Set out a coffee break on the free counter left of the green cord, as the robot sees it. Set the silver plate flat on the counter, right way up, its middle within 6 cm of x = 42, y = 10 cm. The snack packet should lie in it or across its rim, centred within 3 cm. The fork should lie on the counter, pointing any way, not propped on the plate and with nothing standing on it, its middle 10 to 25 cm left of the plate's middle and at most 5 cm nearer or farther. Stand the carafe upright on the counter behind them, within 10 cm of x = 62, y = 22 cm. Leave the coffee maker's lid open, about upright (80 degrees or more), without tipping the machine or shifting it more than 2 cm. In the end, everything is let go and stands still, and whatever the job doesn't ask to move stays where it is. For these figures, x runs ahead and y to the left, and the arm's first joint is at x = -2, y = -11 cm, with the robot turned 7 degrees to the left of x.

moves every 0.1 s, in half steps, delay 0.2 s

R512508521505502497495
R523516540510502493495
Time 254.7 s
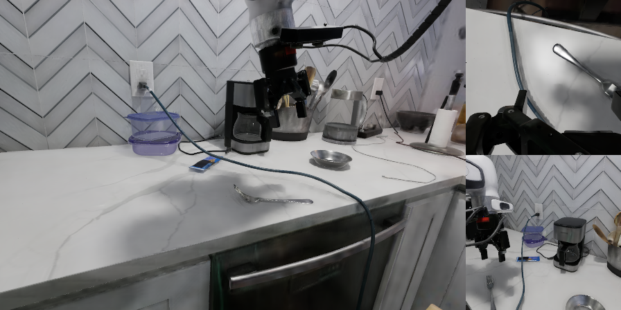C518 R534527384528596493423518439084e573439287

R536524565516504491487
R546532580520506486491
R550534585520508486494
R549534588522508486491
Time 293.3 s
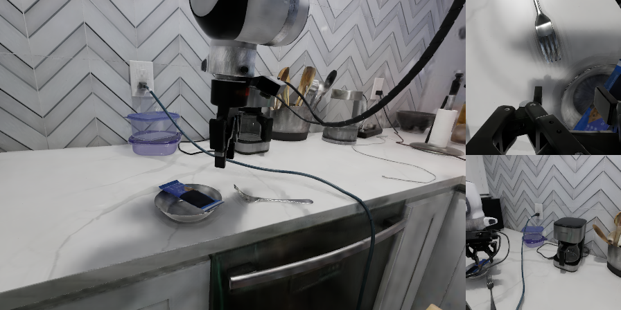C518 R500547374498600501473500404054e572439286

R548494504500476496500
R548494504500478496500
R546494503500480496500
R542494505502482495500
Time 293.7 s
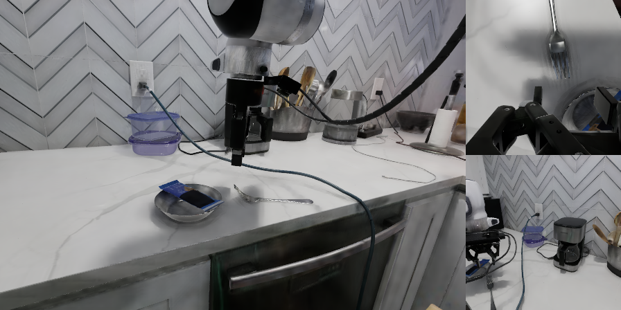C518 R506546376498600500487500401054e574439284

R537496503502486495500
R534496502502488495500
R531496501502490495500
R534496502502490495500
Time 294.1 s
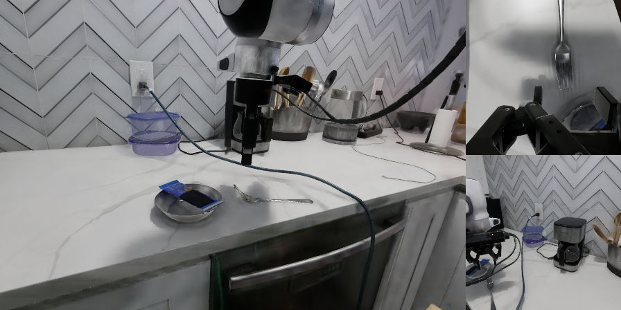C518 R510546377497600499495499400054e575439284

R529496500502492495500
R529496500502492495500
R527496501502492495500
R524496500502494495500
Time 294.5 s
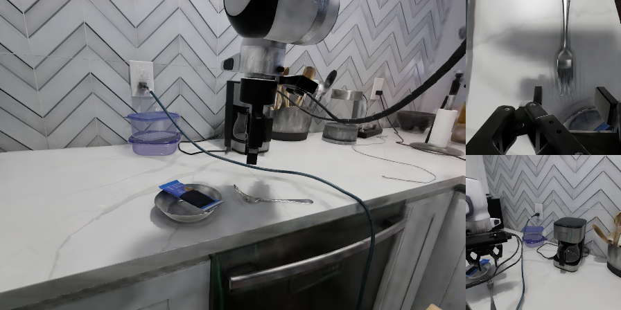C518 R512546378497600499500499400054e576439283

R522496499501496493500
R519496498501498493500
R516496497502498495500
R516496497502500495500
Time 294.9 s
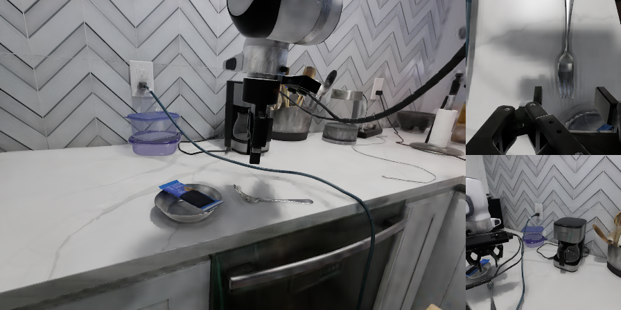C518 R513546378497600499502499400054e576439283

R514496498502500495500
R514496498
R510498498
R505500497
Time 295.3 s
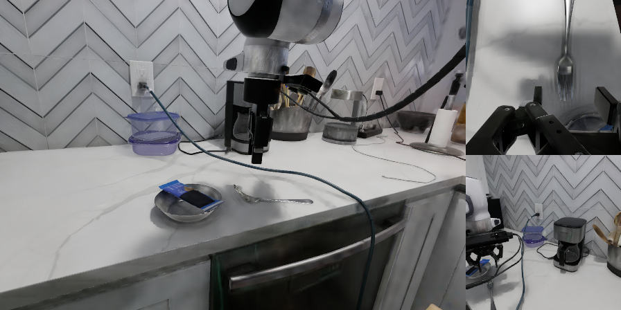C518 R515545378499600500503500400054e577439283

hold
hold
hold
hold
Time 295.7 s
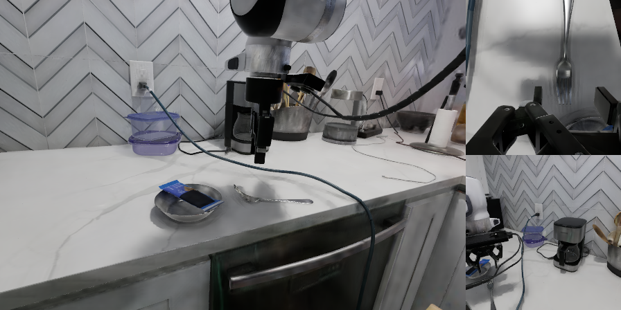C518 R516545378500600500503500400054e577439282

hold
hold
hold
hold
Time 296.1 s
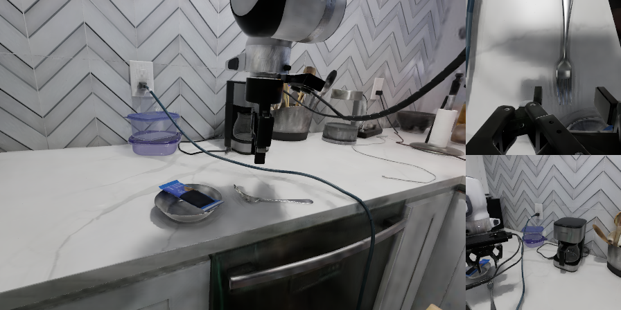C518 R516545378500600500502500400054e577439282

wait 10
R490522498500498500494
R480546494500498500494
R473568490500498500494
R472580491
R477574493
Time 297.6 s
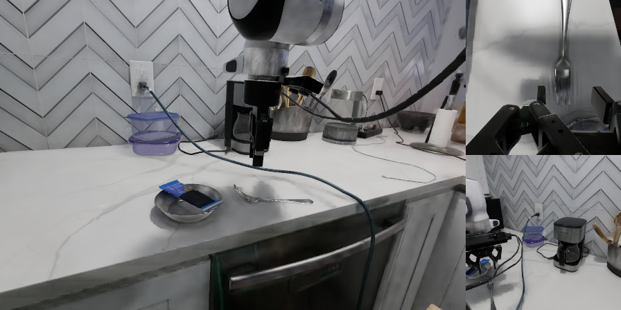C518 R514547377500600500503500400048e576439283

R484564499
R490552502
R494542505
R495534504
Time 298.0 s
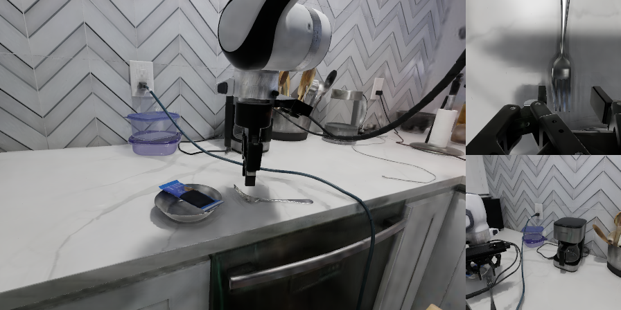C518 R512558375501600499504499400046e573439287

R495528504
R495526504
R495526504
R497520503
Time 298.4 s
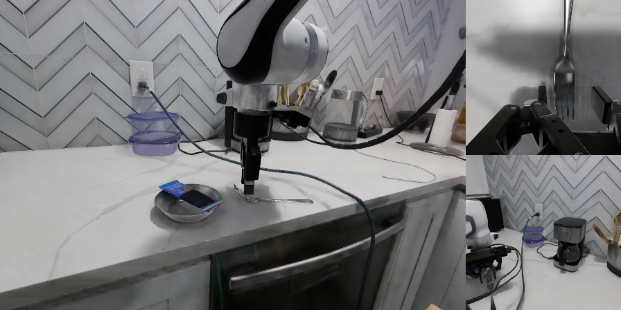C518 R511562375501600499504499400046e571439290

R496520502
R496520502
R496516502
R497514503
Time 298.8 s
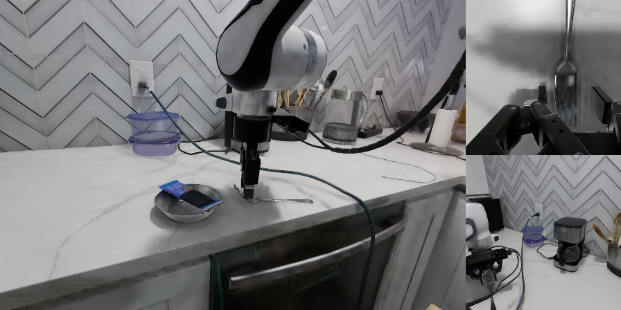C518 R511565375501600499504499400046e570439291

R497510503
R495508504
R497506503
R497506503
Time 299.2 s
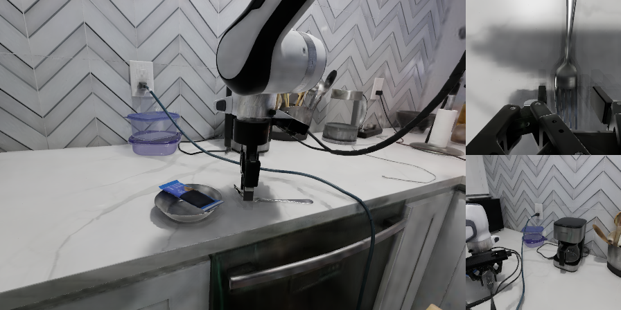C518 R511566375501600499504499400046e570439291

R496506502
R498504501
hold
hold
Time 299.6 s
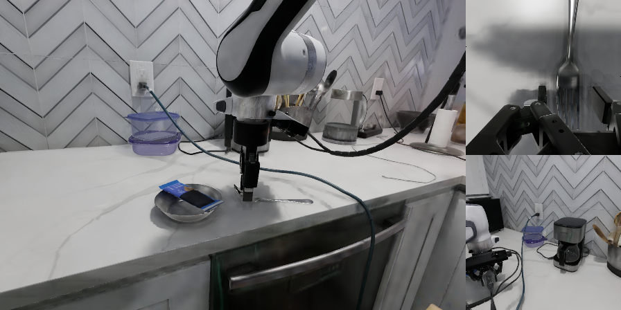C518 R511566376500600500504500400046e570439292

hold
hold
R499500498500498500460
R500500500500498500460
R500500500500498500460
